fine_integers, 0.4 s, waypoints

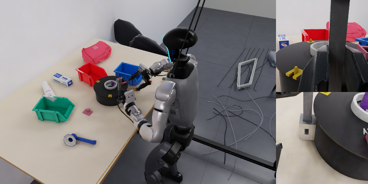R 263 -28 102, 43 84 -33, 90 -42 12, 81. L 284 78 116, 87 -41 27, -43 -90 0, 14. Camera -285 827 881, 40 -66 -64, -85 -52 0
26304,-2833,10197,-18009,-12608,-13779,8093,28446,7753,11558,16767,-3816,22028,1384

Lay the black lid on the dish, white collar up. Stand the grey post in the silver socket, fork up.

26295,-2829,10188,-18007,-12612,-13756,8180,28452,7682,11916,16798,-3796,22022,2539
